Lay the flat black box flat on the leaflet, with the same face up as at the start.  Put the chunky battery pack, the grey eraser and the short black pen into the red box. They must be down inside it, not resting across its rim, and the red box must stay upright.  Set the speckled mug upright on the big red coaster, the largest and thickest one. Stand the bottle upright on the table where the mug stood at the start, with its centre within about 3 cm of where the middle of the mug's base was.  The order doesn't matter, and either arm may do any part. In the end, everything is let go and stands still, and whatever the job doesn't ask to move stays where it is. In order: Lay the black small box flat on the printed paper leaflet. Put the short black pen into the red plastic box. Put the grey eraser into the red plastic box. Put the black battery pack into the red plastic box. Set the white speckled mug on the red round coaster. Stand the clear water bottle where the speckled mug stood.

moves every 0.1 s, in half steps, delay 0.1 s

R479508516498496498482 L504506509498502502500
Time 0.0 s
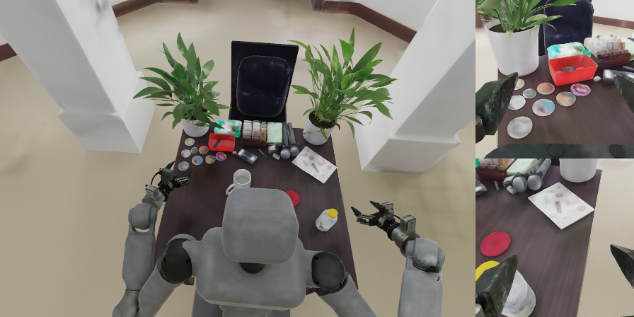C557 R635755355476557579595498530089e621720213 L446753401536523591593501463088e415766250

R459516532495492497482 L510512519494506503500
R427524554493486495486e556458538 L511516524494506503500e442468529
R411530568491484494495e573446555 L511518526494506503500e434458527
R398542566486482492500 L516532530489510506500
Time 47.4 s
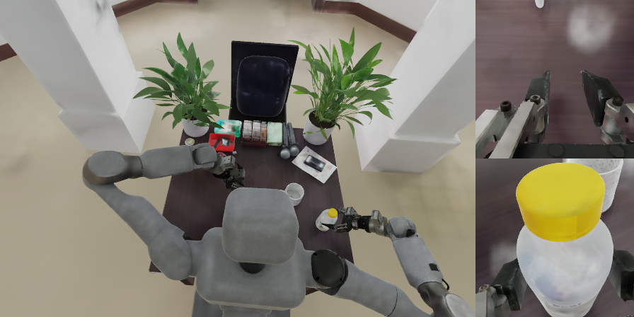C557 R607789351426557535542498591066e649705245 L507774380553585496491501400029e400672339

R502482498 L386500513e426552420
R502472502 L389498515
R503466504 L413498514
R501464504 L437498512
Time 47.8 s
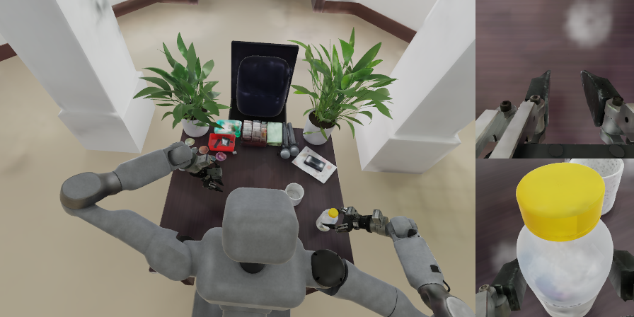C557 R607786350426557535542499591065e648705244 L485775382553585496491500400029e388679325

R501474506 L469496506
R501486506 L489496506e492514491
R501494504 L499496504e496510499
R501494504
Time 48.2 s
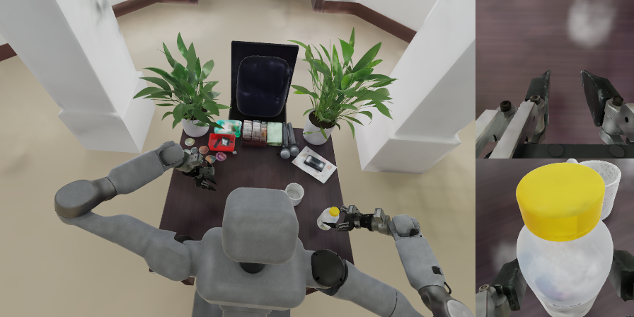C557 R607783351426557535542499591065e647705243 L481774382553585496492501400029e385681321

R501494504
R500496502
hold
hold
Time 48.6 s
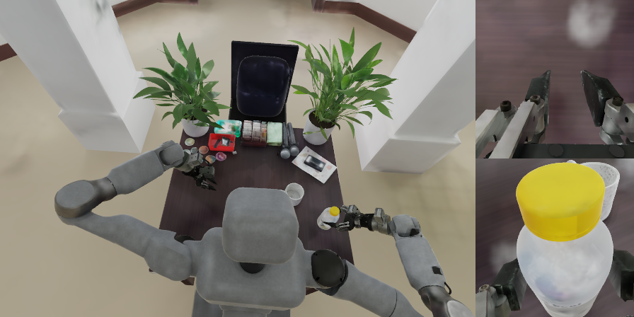C557 R607783351426557535542498591065e647705242 L481774383553585496492501400029e385682321

hold
R478498502
R456500504
R421500505
R399504503
R384504499
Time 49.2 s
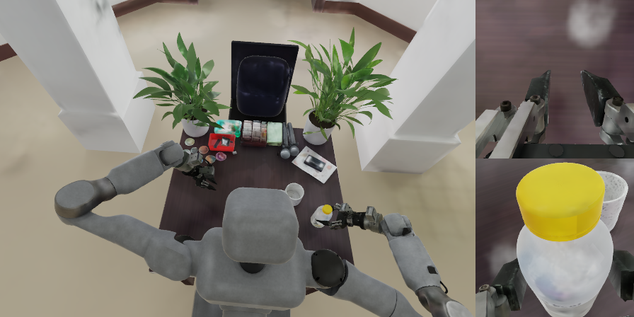C557 R594782353426557537543497590065e647705243 L481774383553585496492501400029e385682321

R380504498
R378502498
R378502498
R381504506
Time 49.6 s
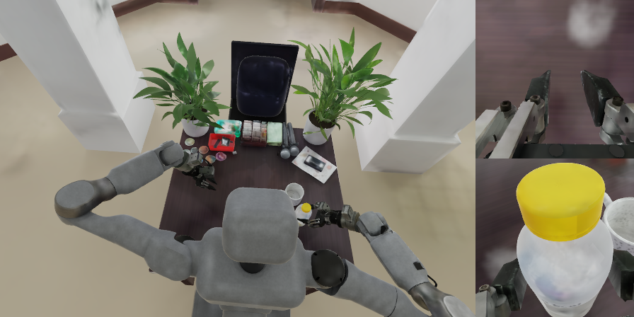C557 R572783355427557537544497590065e650705249 L481774383553585496492501400030e385682321

R382504512
R384502524
R386502532
R394502542
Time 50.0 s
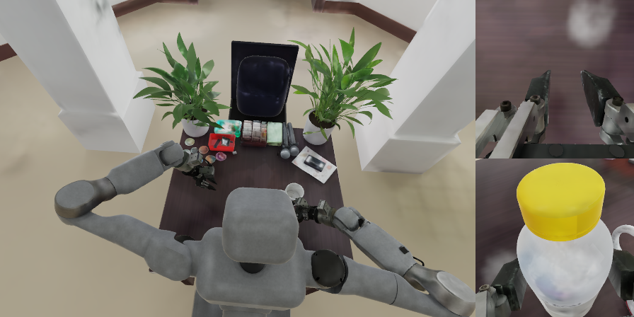C557 R550783362426557537544498590065e655704268 L481774383553585496492501400030e385682321

R399504549
R410504562
R416506571
R424504581
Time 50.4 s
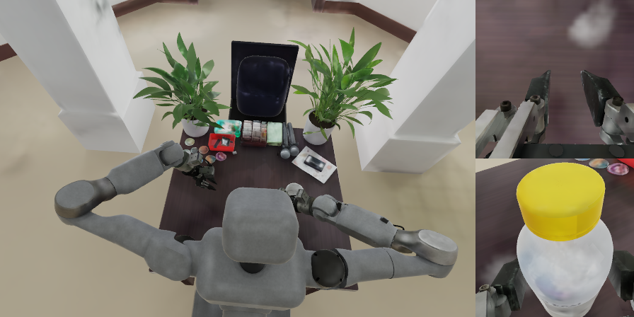C557 R531783375426556536543499590065e654704298 L481774383553585496492501400030e385682321

R426506585
R429506589
R429504589
R434510584
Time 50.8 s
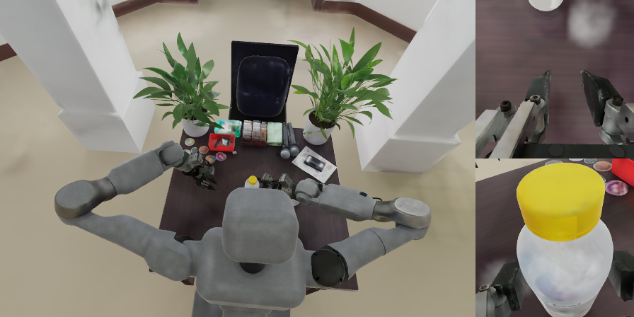C557 R517783392426557535542499591065e646704323 L481774383553585496492501400030e385682321

R437516579
R457526555
R472530536
R489528516
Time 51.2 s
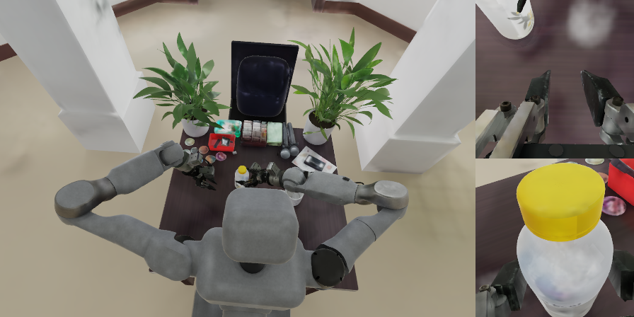C557 R508787404426556535542498591065e638706337 L481774383553585496492501400030e385682321

R495520505
R500512500500500498524e492490510
R500508500498500498524e492486510
R500504502500500498519
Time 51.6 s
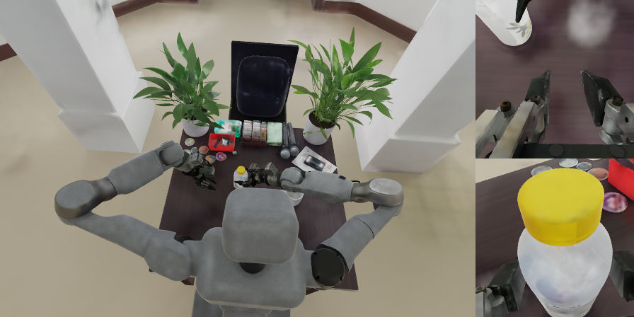C557 R507789404426557535542499591082e636706339 L481774383553585496492501400030e385682321

R500504500500500500507
R500506498
R500506498
R500506498
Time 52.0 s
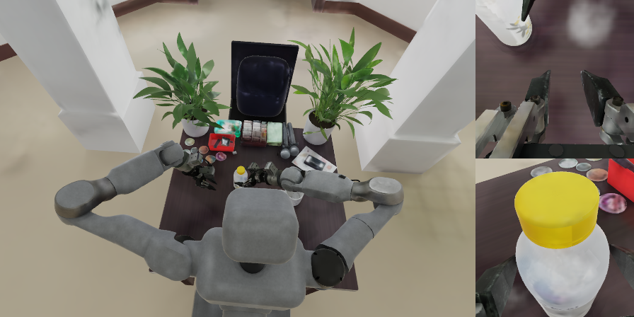C557 R507789405426557535542499591087e636705339 L481774383553585496492501400030e385682321

R500504498
hold
hold
hold
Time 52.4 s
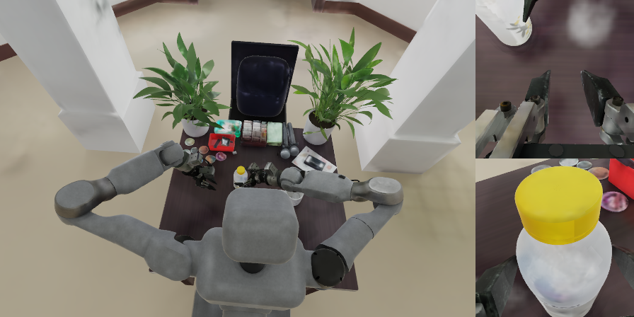C557 R507789404426557535542499591087e636705338 L481774383553585496492501400030e385682321

hold
R513488495
R526474489
R546450483
R557436477
R561430476
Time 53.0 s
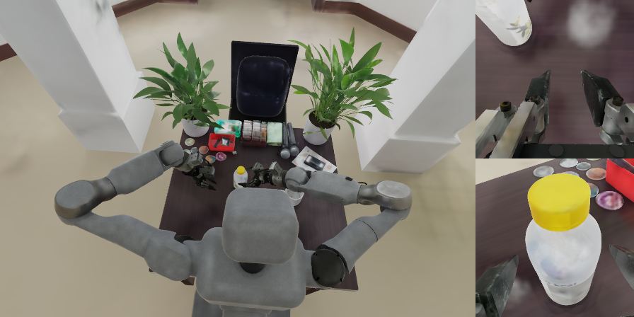C557 R515782401426557535542499591087e642702331 L481774383553585496492501400030e385682321

R561432476
R545446481
R533458490
R515478493
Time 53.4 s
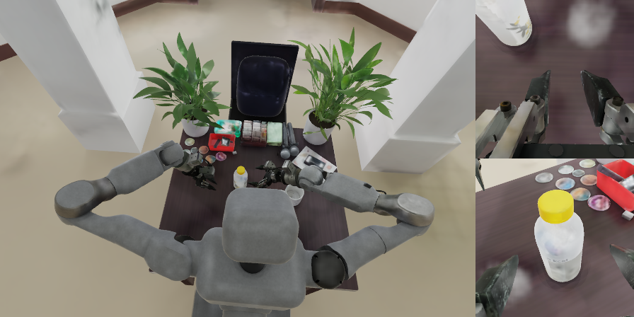C557 R524772396426557535542499591087e648698320 L481774383553585496492501400030e385682321

R506488499
R502494498
R502496500
R500496500
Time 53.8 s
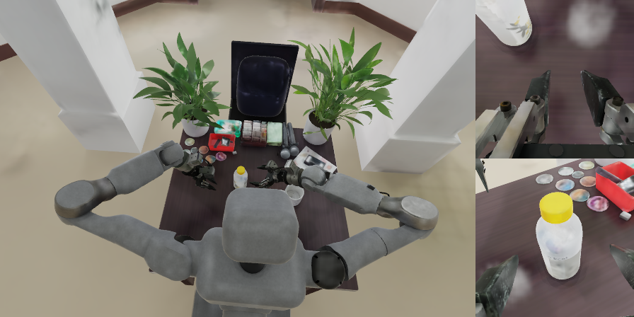C557 R525771396426557535542499591087e649698317 L481774383553585496492501400030e385682321

hold
hold
hold
hold
